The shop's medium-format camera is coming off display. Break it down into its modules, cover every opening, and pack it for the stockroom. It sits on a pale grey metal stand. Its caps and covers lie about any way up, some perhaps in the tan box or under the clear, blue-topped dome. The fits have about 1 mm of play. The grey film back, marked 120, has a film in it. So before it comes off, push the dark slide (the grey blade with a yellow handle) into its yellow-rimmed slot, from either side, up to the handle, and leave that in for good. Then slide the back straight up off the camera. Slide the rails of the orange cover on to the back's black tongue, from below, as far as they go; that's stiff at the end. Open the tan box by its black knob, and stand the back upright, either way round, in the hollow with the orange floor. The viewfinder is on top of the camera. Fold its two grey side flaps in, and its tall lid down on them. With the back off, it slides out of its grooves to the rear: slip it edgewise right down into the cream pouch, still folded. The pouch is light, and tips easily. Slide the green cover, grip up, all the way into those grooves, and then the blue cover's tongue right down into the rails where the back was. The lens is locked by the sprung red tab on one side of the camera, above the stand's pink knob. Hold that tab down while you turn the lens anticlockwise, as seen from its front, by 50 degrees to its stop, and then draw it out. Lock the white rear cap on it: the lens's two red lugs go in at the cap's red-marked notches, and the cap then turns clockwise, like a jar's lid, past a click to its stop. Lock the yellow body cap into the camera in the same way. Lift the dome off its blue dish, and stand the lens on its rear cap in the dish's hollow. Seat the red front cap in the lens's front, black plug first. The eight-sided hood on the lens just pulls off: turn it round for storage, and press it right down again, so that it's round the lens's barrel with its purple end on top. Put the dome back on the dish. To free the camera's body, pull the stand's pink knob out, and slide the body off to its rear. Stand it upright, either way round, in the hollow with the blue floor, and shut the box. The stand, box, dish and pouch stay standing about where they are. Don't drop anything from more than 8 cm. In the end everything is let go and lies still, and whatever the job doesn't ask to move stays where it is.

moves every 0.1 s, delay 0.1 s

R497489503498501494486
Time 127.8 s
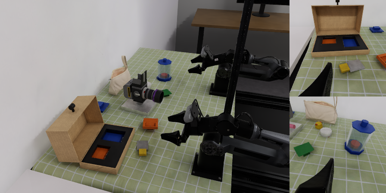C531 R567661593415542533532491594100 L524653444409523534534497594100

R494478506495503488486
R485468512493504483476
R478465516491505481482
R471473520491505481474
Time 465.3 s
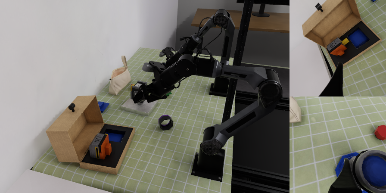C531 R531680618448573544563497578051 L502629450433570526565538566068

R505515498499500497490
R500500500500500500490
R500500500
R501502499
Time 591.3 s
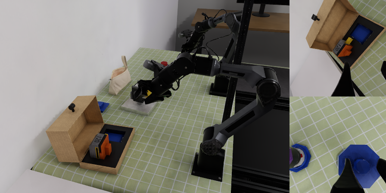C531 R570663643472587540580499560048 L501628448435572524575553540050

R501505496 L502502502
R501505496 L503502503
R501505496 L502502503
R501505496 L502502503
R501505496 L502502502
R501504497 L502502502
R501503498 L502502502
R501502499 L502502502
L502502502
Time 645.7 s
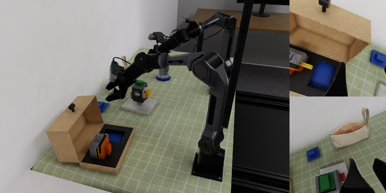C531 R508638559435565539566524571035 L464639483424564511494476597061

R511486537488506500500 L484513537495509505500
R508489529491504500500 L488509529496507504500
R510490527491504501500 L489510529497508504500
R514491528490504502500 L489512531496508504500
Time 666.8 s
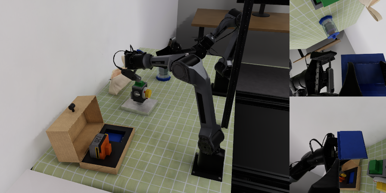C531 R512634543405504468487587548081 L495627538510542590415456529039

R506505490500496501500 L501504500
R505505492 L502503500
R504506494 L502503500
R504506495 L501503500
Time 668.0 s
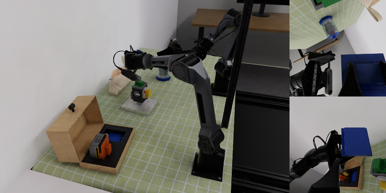C531 R513633541406501465484587547081 L495627538510542590415457529039

R503506497 L501503500
R503506497 L501503500
R503505497 L502503500
R503505497 L502503500
R503506497 L502503500
R503506497 L502503500
R503505497 L502503500
R503505497 L501503501
R503505497 L501502501
R503506497
R503506497
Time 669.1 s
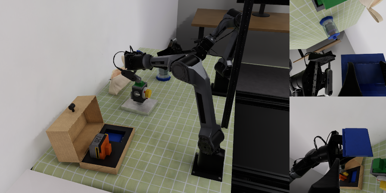C531 R513634541406501465484587547081 L495628538510542590415457529039

R503505498
R503504498
R502504498
R494504494
R487504491500499500500
R483501490
R487498492
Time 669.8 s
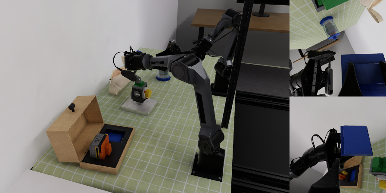C531 R511636539407503464485587547081 L495628538510542590414457529039

R489497493
R490498494
R490498495
R491498495
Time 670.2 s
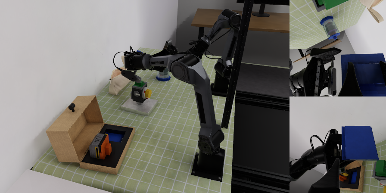C531 R507635537407502464484587547081 L495628538510542590415457530039

R494498496
R494498496
R493499496
R493499496
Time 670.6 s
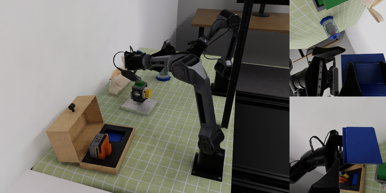C531 R505635537407502464483587547081 L495628538510542590415457530039

R495500497
R498501497
R499501498
R499501498
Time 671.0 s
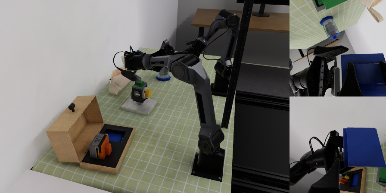C531 R503634536407501464483587547081 L495628538510542590415457530039

R499501498
R499501498
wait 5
R500501499501499500460
R500501500501499500460
R500501500500500500460
R501500499500499500460
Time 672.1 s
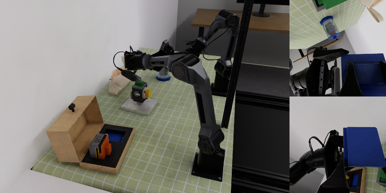C531 R503635536407501464483587547068 L495628538510542590415457530039

R501500499500499500460
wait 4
L500500500500500500515
L500500500500500500515
L500500500500500500513
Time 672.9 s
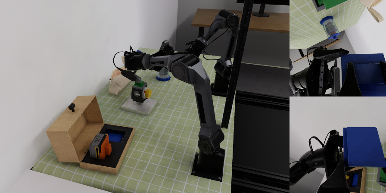C531 R503635536407501464483587547068 L495628538510542590415457530040

hold
R500499502
R500499502
hold
R500499502 L499495488
L497490477
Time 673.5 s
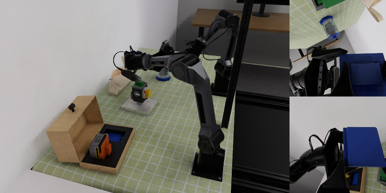C531 R503635535407502463483586547068 L495628538510542590415457530053

L497488466498500502500
L497489460496499505500
L498497457491498510500
L499504456486497514500
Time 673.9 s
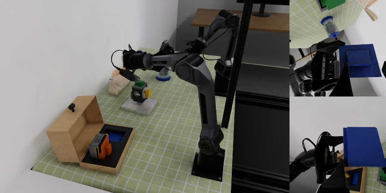C531 R503635535407502463483586547068 L494623528508543590416455529053

R495500496508500502490 L500509455484496516500
R491500490515498503490 L499510454483495517500
R487499485522497504490 L496510453483494518500
R486499482525495504490 L494510452483493519500
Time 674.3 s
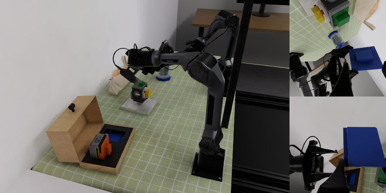C531 R502635535407504463482582554068 L495623514498557582423447536053

R487499481526494504490 L493509452483493519500
R488500480526494505490 L493508451484493519500
R492500484519495504490 L494506466489495513500
R493500485519495504490 L494505465489495513500
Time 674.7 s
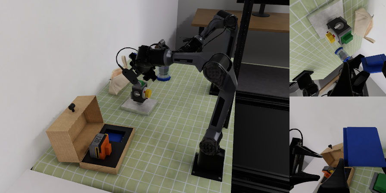C531 R498635532408510461477567571068 L495625501484567572431440541053

R492500484520495504490 L494505461487494514500
R493499486516495503490 L494504468489495512500
R493499485518495504490 L494504465488495514500
R492499485520494504490 L495503461487494515500
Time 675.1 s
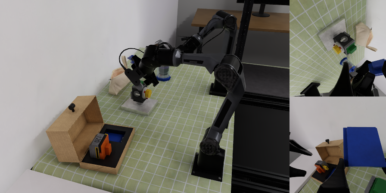C531 R495635530410515459472550582068 L495625490471573562438436546053

R494499487517495504490 L495503468490495512500
R494499487518495504490 L495501465489495513500
R493499486520495505490 L496501460487495515500
R494499488516495504490 L496501467489495512500
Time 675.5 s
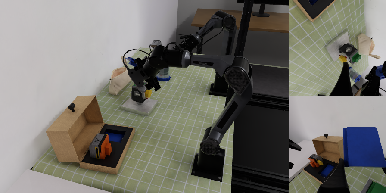C531 R492634528411520459467534588068 L496626480460575552444435551053

R494499488517495505490 L496500465488495513500
R493499487519494505490 L496499461487495515500
R494498489516495504490 L496499468489495513500
R494498489518495504490 L497498465488495514500
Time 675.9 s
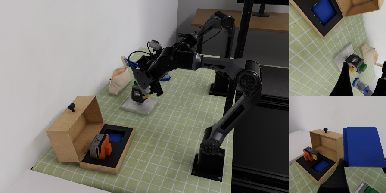C531 R490634526412524459462516591068 L496626469448575540451435557053

R493499488520494505490 L499497461486495515500
R495499489516495504490 L498498468489496512500
R495499490517494505490 L499496466487496513500
R494499490520494505490 L500495462486495514500
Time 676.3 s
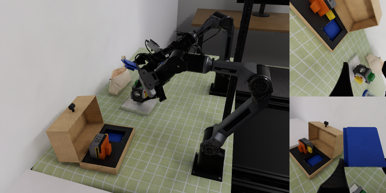C531 R488633525413528460458499591068 L497625460438573530456436563053

R492498489523493506490 L500496470489496512500
R492498489525493506490 L497497481493497508500
R493498490525493506490 L496498492497499504500
R493499491526493506490 L496498496499499503500
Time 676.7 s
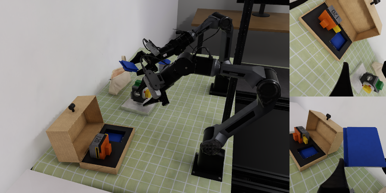C531 R485632523414534461452475584068 L498625451430569520459439568053

R493499492525493506490 L497498498499500503500
R493499493525493505490 L497498498499500503500
R493499493524493505490 L497498498499500503500
R493498494524493505490 L497499498499500503500
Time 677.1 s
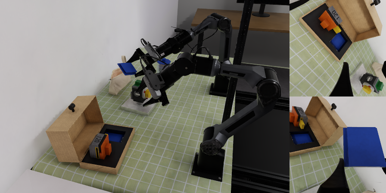C531 R482632522415539465448450569068 L498624451430569519459439568053

R494498494525493505490 L497499498499500503500
R494499495525493505490 L497499498499500503500
R494499496525493504490 L496498498499500503500
R494498497525493504490 L496498498
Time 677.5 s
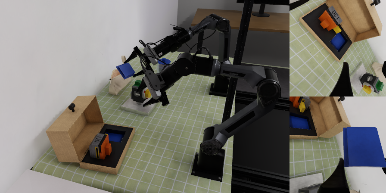C531 R480631522415544469447434552068 L498625451430569519459439568053

R495498498526492504490 L497499499
R495499498525492503490 L498499499
R496499498524493503490 L498499498
R496500499524493502490 L498499498
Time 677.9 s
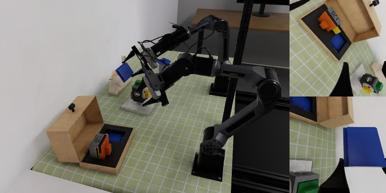C531 R478630522416548476446420526068 L498624451429568520460439568053

R496499500524493502490 L498499498
R496499501525493502490 L498499499
R497499502525493502490 L498499499
R497500502525493501490 L498499499
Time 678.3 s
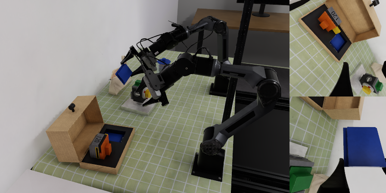C531 R476630522417553483446416498068 L498624451429568520460439568053

R498500503525492501490 L498499498
R498500503525492500490 L498499498
R499501504525492500490 L498499499
R499501505525493499490
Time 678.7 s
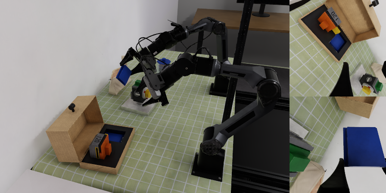C531 R475631523418557491448420471068 L498624451429568519460439568053

R500502506525493498490
R500502506525493498490
R501503507525493497490
R502504507525493497490
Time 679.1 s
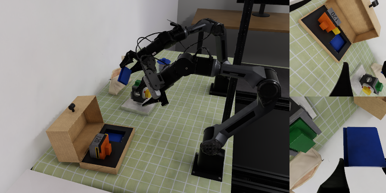C531 R475632525420560500449432447068 L498624451429567519460439568053

R503505508525493495490
R503506509525492495490
R505508510525492494490
R506509510525493493490
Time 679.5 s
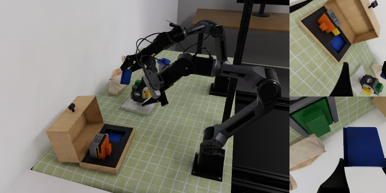C531 R476635527423563510451451428068 L497624451428567519461439568053

R507511510524493492490
R507512510522494492490
R506509507517495494490
R506507506513496495490
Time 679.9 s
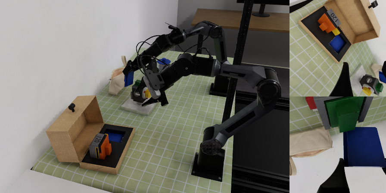C531 R478641530428566519454474415068 L497624451428567519461439568053

R505506504511497495490
R506507504510498495490
R506508504509498496490
R505507503508498496490
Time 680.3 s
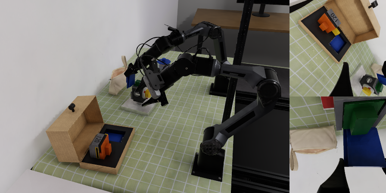C531 R479643532431568524455485412068 L497624451428567519461439568053

R505507503509498496490
R506507503508498496490
R505505501506499497490
R503503501504499498490
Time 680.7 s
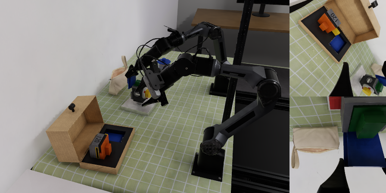C531 R480645533432569526456491410068 L497624451428567519461439568053

R503502500503499499490
R503502500503499499490
R502502500503499499490
R502501499
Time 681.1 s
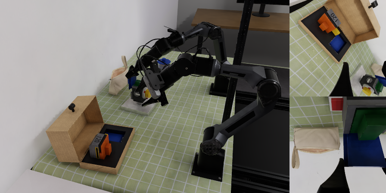C531 R480646533433569527457492410068 L497624451428567519461439568053

R502500499
R502500499
hold
hold
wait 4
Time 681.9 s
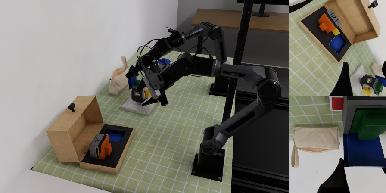C531 R480646533432569527458494410068 L497624451428567519461439568053

hold
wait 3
R501504499500501499490
R502507499499501497490
R501506499
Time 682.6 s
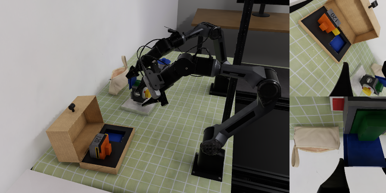C531 R481646533433569528458495410068 L497624451428567519461439568053

R501505499
R501504498
R501505497
R501507498
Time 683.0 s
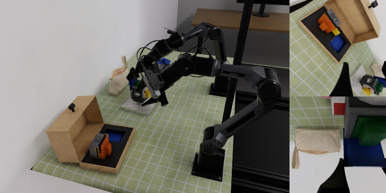C531 R481648533434570528458496410068 L497624451428567519461439568053

R501506499
R501504498
R500503498
R500503497
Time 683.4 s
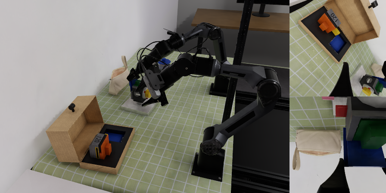C531 R482649533435570529457497410068 L497624451428567519461439568053

R500502497
R500502497
R500502497
R500502497
R500502497
R500502497
R500502497
R500502498
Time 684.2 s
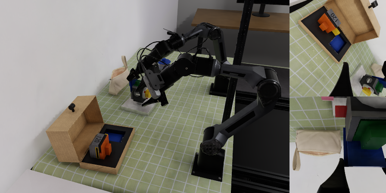C531 R482649533435570529457497410068 L497624451428567519461439568053

hold
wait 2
R501502498
R501502497
R501504497
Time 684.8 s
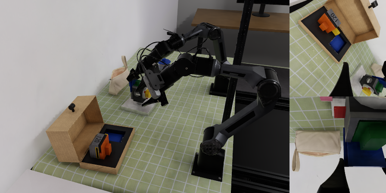C531 R482650533435570528457496410068 L497624451428567519461439568053

R501505497
R501506497
R501507497
R501508498500499501490
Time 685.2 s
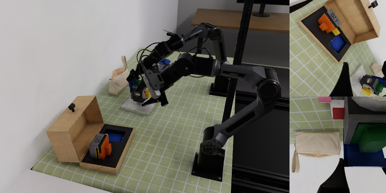C531 R481651533434570528457495410068 L497624451428567519461439568053

R501509498
R501510498
R501508499501500501490
R501508499
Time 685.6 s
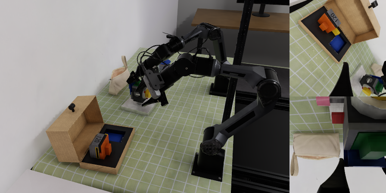C531 R481653533433569527457494410068 L497624451428567519461439568053

R501508499
R501508499
R501507499
R501507499
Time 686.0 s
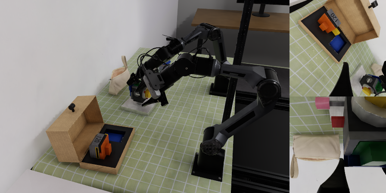C531 R481655533433569528457494410068 L497624451428567519461439568053

R501505499
R501504499
R501502499
R501502499
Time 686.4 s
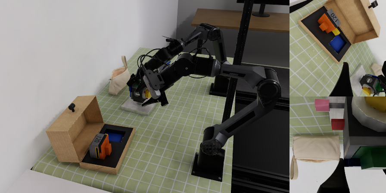C531 R481656533433569528457494410068 L497624451428567519461439568053

R501502499
R501502499
R501502499
R501502499
R501502499
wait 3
R500501499501500500514
